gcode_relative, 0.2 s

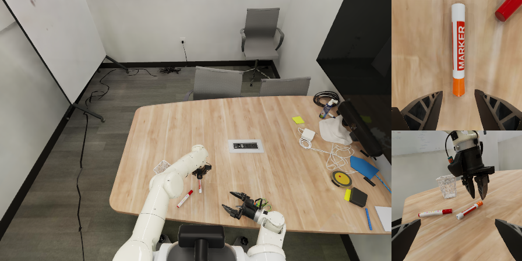R 362 -147 98, 50 86 -12, 83 -52 -19, 89. L 551 17 44, 9 0 -100, -8 100 0, 39. Camera -84 2 1196, 66 3 -75, 3 -100 -2

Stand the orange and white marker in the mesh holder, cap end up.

T2 G91 G1 X-0.3 Y0.5 Z-14.0 A0.0 B0.0 C0.0 S37.9
